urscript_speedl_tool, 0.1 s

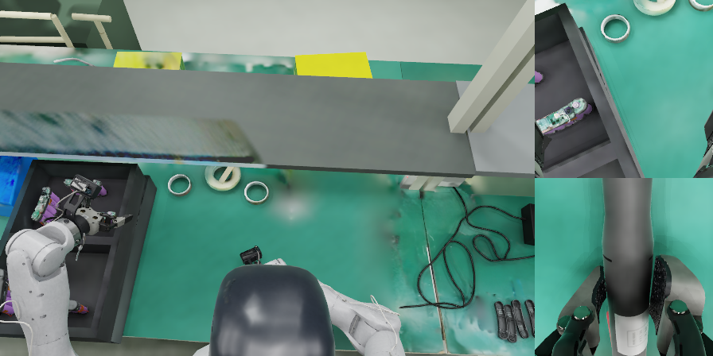R 2 1362 303, -5 99 13, 90 0 43, 35. L -424 989 436, 35 59 73, 89 2 -45, 121. Camera 1376, 0 88 47, 100 0 0

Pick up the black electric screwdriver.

speedl(in_tool([0.014, 0.000, -0.083, 0.02, -0.02, 0.01]), a=5) # right
rq_move(255) # right
speedl(in_tool([0.000, 0.000, 0.000, 0.00, 0.00, 0.00]), a=5) # left
rq_move(0) # left
